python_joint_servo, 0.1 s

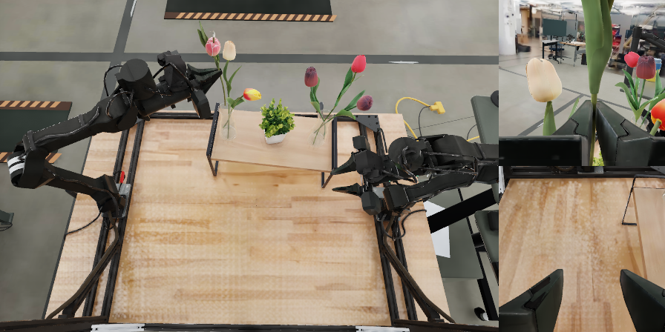R joints 10 47 63 -52 6 5, -19 -210 304, 0 81 -58, 100 0 0, 40. L joints 28 72 71 1 -1 -5, 202 91 440, 49 -87 1, -87 -48 9, 3. Camera -310 14 1014, 42 -1 -91, 1 -100 1
right.servo_j([0.169, 0.814, 1.093, -0.914, 0.112, 0.094])
right.gripper.move(0.040)
left.servo_j([0.487, 1.258, 1.232, 0.020, -0.016, -0.083])
left.gripper.move(0.003)

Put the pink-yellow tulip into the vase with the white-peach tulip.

left.servo_j([0.490, 1.255, 1.219, 0.033, -0.010, -0.080])
left.gripper.move(0.000)
